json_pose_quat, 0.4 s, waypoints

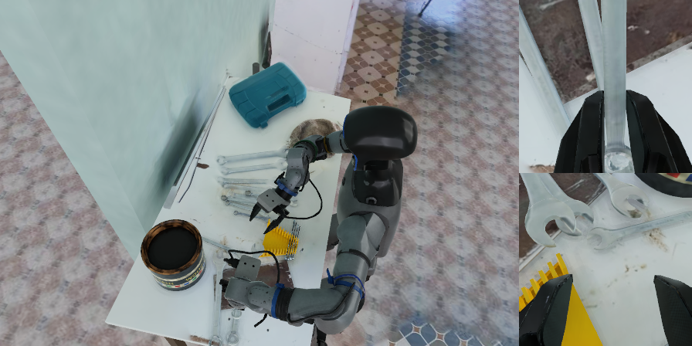R 249 62 84, 45 61 -65, 86 -49 13, 50. L 244 262 69, 8 -27 -96, -99 5 -10, 12. Camera 121 562 980, 15 -59 -79, -97 -24 0
{"right": {"position": [0.249, 0.062, 0.084], "rotation": [0.154, -0.772, -0.480, -0.387], "gripper": 0.050}, "left": {"position": [0.244, 0.262, 0.069], "rotation": [0.062, 0.678, -0.721, 0.128], "gripper": 0.012}}

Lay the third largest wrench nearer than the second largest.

{"right": {"position": [0.253, -0.013, 0.076], "rotation": [0.082, -0.850, -0.251, -0.455]}, "left": {"gripper": 0.000}}
